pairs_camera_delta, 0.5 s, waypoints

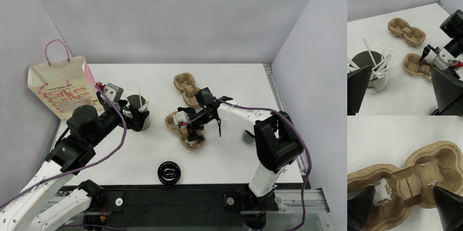R 57 64 894, -68 44 59, -29 -90 33, 95. L -134 -29 675, 53 -63 57, 85 36 -39, 95. Camera 854, 1 -52 -86

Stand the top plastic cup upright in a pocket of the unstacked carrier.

R: position x=+132 y=-46 z=-91 rotation rx=-4.9 ry=+25.0 rz=+5.0 grip=+1 | L: position x=+0 y=+0 z=+0
